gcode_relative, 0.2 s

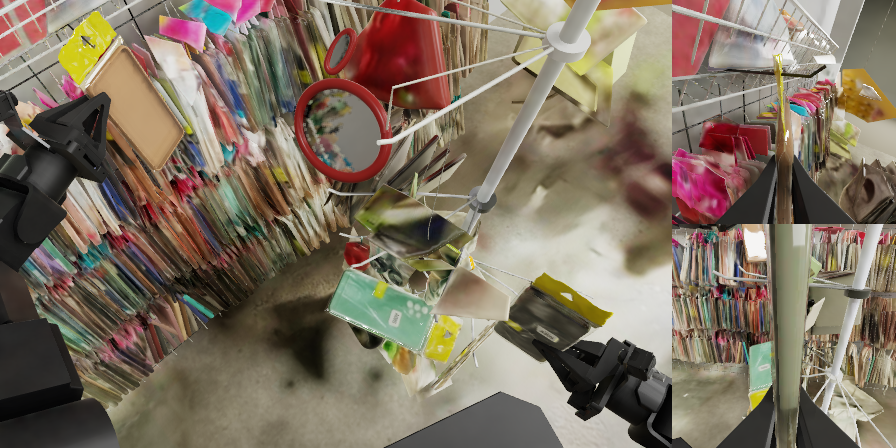R 222 -162 713, 87 47 -13, 47 -88 0, 10. L 675 263 896, 71 -70 2, -69 -69 20, 10. Camera 186 153 1380, 41 -17 -90, -39 -92 0

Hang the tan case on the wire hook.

T1 G91 G1 X0.0 Y0.0 Z0.0 A0.0 B0.0 C0.0 S0.0
T2 G91 G1 X3.4 Y1.5 Z-0.1 A-0.1 B-0.4 C0.3 S0.0
